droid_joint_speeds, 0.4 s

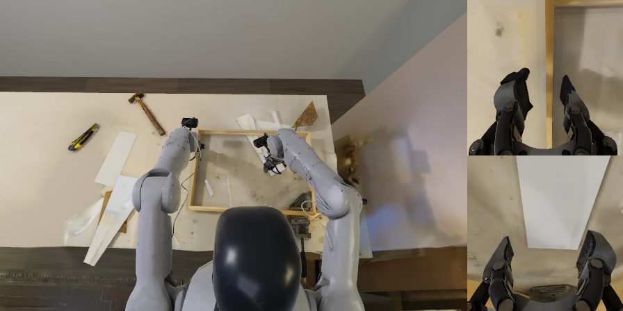R joints -156 82 130 -53 43 -1 64, 548 -134 22, 3 3 -100, 51 -86 -1, 87. L joints 147 88 -95 -59 -87 0 -31, 631 225 42, 39 -3 -92, -3 -100 2, 37. Camera 40 21 1161, 44 2 -90, 3 -100 -1

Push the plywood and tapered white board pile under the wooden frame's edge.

[0.31, -0.12, 0.08, -0.68, -0.11, -0.06, -0.25, 0.25, -0.28, -0.16, 0.13, -0.39, 0.11, -0.11, 0.03, 0.13]
